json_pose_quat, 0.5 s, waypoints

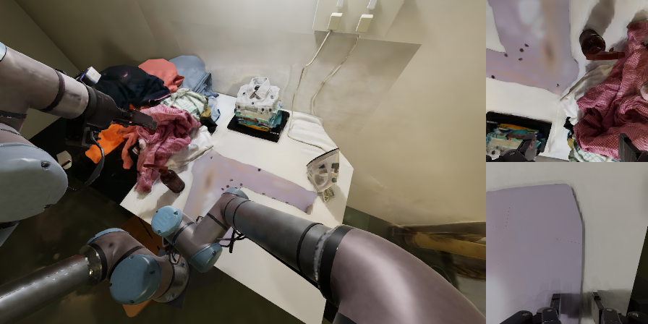R 150 261 17, 1 1 -100, -100 6 -1, 36. L 379 396 424, 49 -1 -87, 2 100 0, 88. Camera 84 1 757, 51 18 -84, 19 -98 -10
{"right": {"position": [0.150, 0.261, 0.017], "rotation": [0.005, -0.686, 0.727, 0.001], "gripper": 0.036}, "left": {"position": [0.379, 0.396, 0.424], "rotation": [0.251, 0.009, 0.968, -0.003], "gripper": 0.088}}

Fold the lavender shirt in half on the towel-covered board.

{"right": {"position": [0.149, 0.261, 0.018], "gripper": 0.000}}
